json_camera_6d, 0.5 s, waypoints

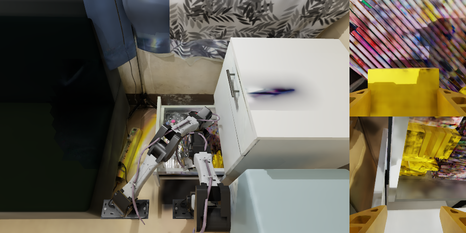R 160 224 953, 37 34 87, -20 -88 43, 50. L 156 101 1157, 24 35 91, 65 63 -41, 59. Camera 1299, 2 -54 -84
{"right": {"position": [0.160, 0.224, 0.953], "rotation": [-0.909, 0.328, 0.256, -0.199, -0.883, 0.426], "gripper": 0.050}, "left": {"position": [0.156, 0.101, 1.157], "rotation": [0.719, -0.691, 0.076, 0.653, 0.633, -0.415], "gripper": 0.059}}

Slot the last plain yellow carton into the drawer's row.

{"right": {"position": [0.130, 0.216, 0.946], "rotation": [-0.844, 0.378, 0.380, -0.276, -0.914, 0.297], "gripper": 0.052}, "left": {"position": [0.137, 0.075, 1.087], "rotation": [0.585, -0.794, 0.168, 0.744, 0.442, -0.502], "gripper": 0.047}}
